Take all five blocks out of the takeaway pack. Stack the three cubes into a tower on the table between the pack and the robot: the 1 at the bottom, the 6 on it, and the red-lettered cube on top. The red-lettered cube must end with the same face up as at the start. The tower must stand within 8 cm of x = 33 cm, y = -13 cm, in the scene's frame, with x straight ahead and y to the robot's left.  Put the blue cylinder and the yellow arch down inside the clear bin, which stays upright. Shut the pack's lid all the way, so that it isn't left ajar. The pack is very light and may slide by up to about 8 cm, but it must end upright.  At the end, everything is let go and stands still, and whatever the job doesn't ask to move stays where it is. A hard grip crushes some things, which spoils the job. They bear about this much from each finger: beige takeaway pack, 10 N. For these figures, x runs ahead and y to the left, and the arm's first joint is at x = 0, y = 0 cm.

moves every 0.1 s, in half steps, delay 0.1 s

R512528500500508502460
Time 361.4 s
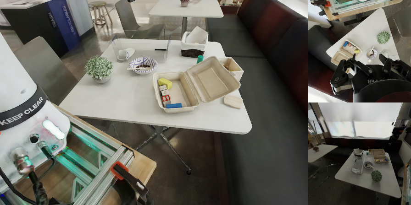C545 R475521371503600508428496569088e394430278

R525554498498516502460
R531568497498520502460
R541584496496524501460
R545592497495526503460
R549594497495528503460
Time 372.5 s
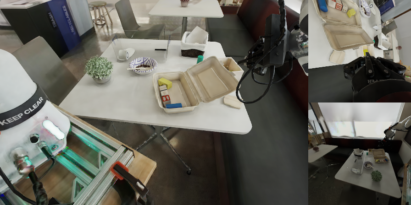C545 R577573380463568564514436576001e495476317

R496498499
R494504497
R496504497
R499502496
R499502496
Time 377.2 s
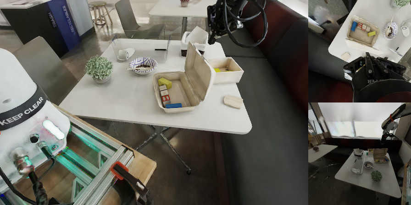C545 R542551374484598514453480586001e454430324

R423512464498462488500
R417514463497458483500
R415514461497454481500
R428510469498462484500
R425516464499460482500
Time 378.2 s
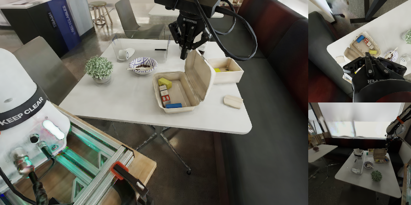C545 R518558361493600504418492557008e436422319

R464566474497458483540
R477574480497454481540
R486566486498460484540
R489580490498456486537
R495590491497450483528
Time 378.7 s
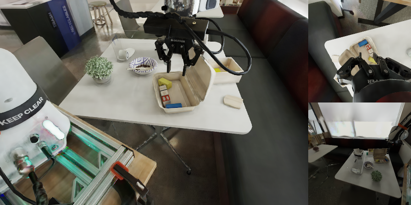C545 R513569356502600500407502536053e438423320

R499572494498460488519
R497578493500462488510
R501576494500462488500
R501574494500462488500
R496560497499472492500
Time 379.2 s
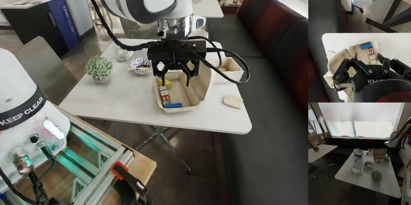C545 R514582354510599498401510513077e447427323

R494552501501476492500
R495544505501480492500
R497540506503482492500
R495538505503484494500
R495534505503486494500
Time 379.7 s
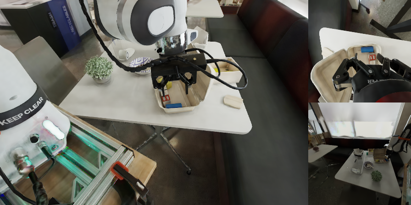C545 R514590352514599498401514499077e454431328

R497530506503486496500
R497528506503488496500
R499526506503488494500
R501524506503488494500
R499520508503490496500
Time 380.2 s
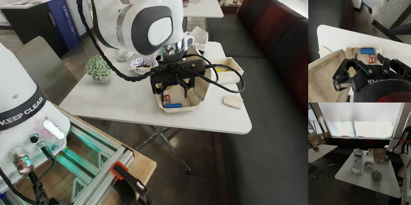C545 R514594352516599499402516494077e457434332

R499516508502492498500
R501510508502492498500
R503508507502494498500
R501506506502494498500
R501506506502494498500
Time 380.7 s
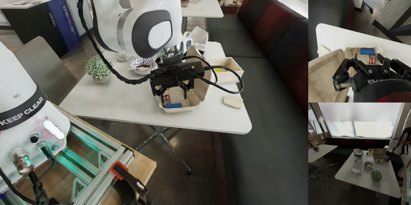C545 R513596352517599499402516492077e459435334

R499506506502494498500
R499506504
hold
hold
hold
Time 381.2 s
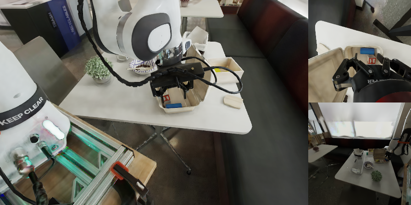C545 R513597352517599500402517490077e459436334

hold
hold
R506504501501498496500
R510508500501494492500
R512512500501492492500
R506520499501494492500
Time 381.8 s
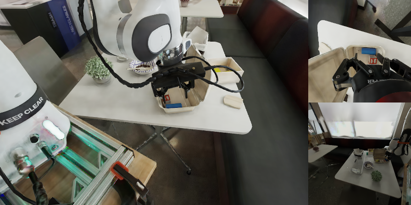C545 R515597353520598501403520488077e460437336

R502522498503498492500
R500524498503500492500
R498522498503502492500
R497516495
R497510495
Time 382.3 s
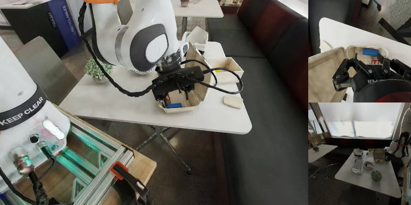C545 R516600353525597504404525485077e462441342

R495506495
R495506495
R493506495
R493506495
R493506495
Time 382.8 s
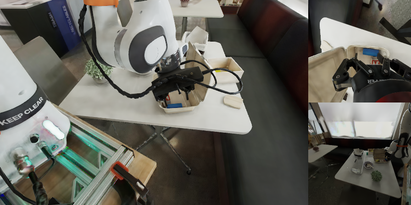C545 R517600353526596504405527486077e462442344

R493506495
R493506495
R492506497
R492506497
R492506497
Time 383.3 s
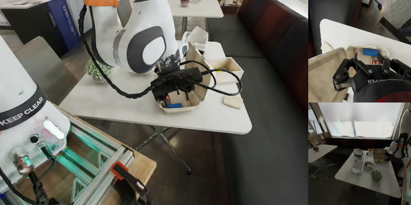C545 R516600353527596504404527488077e462442344

R494506497
R494506497
R494506497
R496506497
R496506499
R496506499
R496506499
R496506499
R496506499
R496506499
R504506499
R512508498
R522508499
R531508499
R538508500
R542508501
R536508502
R528510500495496503500
R520498501495496503500
